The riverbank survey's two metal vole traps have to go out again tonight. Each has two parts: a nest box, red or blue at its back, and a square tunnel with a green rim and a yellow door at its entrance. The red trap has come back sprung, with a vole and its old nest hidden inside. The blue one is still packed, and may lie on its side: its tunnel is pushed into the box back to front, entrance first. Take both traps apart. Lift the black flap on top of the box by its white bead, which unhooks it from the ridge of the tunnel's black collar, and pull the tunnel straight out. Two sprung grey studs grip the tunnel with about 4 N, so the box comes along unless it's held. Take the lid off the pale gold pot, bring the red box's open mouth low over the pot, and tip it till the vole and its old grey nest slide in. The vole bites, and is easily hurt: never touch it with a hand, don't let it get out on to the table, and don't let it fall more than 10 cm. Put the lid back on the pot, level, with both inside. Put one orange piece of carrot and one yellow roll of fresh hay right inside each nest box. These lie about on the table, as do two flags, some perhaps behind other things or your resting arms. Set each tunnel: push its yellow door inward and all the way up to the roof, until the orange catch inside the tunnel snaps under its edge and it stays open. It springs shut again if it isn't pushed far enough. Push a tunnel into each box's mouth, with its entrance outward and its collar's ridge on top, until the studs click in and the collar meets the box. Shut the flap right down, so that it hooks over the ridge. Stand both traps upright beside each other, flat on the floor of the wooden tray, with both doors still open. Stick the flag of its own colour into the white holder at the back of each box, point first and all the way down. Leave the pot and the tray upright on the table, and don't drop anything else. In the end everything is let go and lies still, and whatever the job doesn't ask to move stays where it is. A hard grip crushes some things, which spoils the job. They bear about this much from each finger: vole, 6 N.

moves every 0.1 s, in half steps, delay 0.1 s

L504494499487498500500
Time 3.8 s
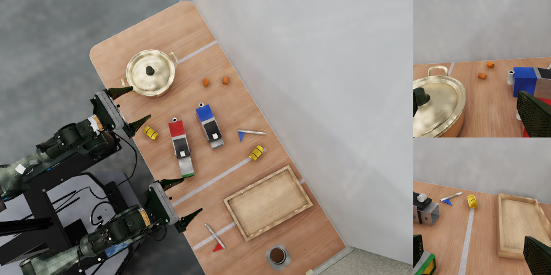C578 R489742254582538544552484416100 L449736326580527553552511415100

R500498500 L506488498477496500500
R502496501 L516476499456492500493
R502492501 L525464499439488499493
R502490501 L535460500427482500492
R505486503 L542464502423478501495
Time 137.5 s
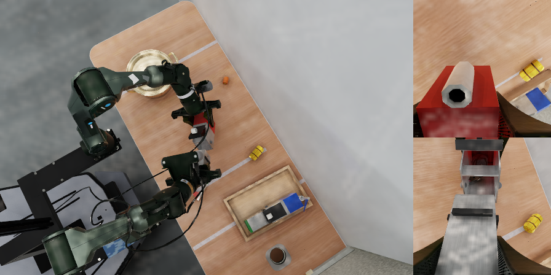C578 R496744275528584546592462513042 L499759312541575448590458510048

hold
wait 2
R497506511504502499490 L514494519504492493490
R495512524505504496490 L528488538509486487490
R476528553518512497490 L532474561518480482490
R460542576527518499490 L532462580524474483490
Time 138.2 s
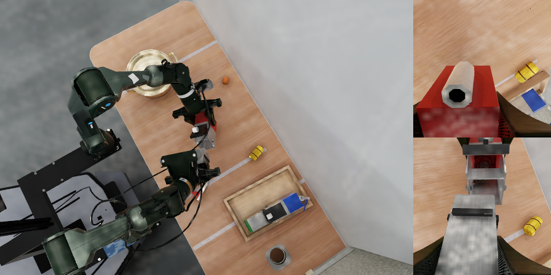C578 R495744277529583548591461511042 L501759314544575451589456513048

R437548591537522506490 L506456563521480492490
R423546600548526513490 L482456539515486502490
R412546598551530527490 L462470507508498512490
R407544596555534538490 L454482484503506518490
R417548589550544542490 L477494469497516511490
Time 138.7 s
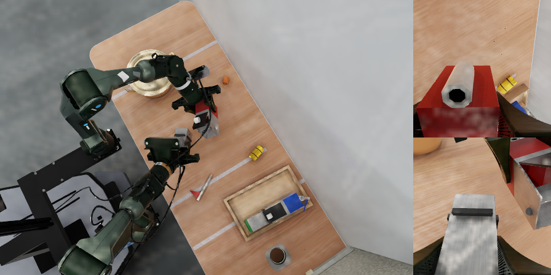C578 R478755297529571564595471489042 L500752322549578462587454518048

R426550584546548543490 L500502463495520504490
R449546563536546529490 L525504466494522493490
R471542544526542519490 L539510470495520489490
R489520526517526508490 L530506481497514488490
R499502517513512500490 L518502489500508492490
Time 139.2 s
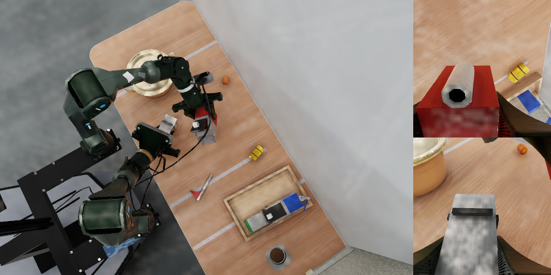C578 R465766310534563569590499457042 L501753317543577453589456510048

R499508511508504498490 L507498496
R500520506505500496490 L503498497
R497530505 L503498497
R495532506503496497490 L503498497
R494522502503496497490
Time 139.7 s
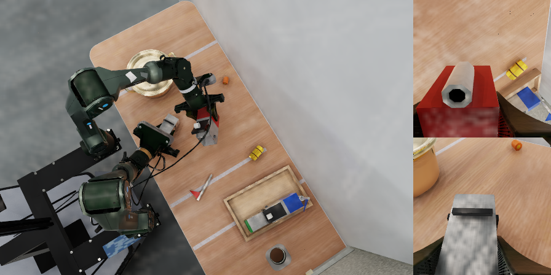C578 R466771311538561569588501452042 L502753316544576452589454508048

R494510500503496497490
R496504499501496498490
R495504497499494496490
R495504497499494496525
R495504497499494496525
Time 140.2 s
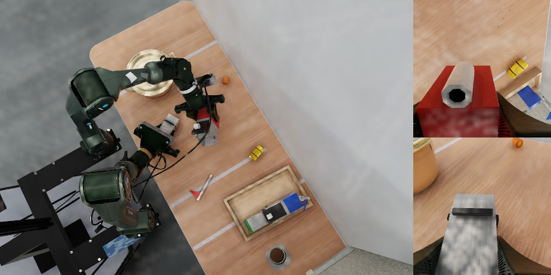C578 R466772312538560570587502452043 L503753316544576452588454507048

R497502497499496498521
R497504497
R497502497
hold
hold
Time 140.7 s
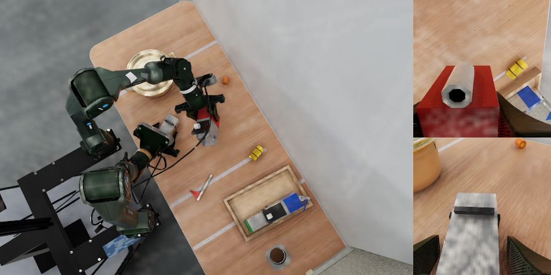C578 R465772312537560571589500454065 L503753316544576452588454507048

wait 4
R501486498
R501470496
R498446494
R497430490 L500498500
R487414514500488500500 L504478507500496494490
